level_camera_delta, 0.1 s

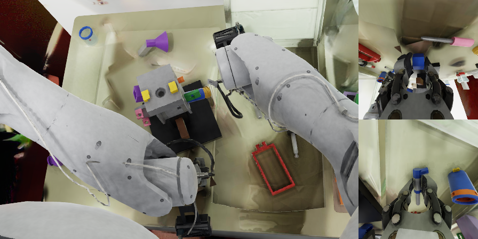R -30 862 387, -3 97 25, 98 -2 22, 20. L -171 825 179, -1 96 26, -100 0 -5, 27. Camera 847, -21 92 34, 97 23 0

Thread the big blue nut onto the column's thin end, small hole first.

R500500500500500500480 L501497500500500500473
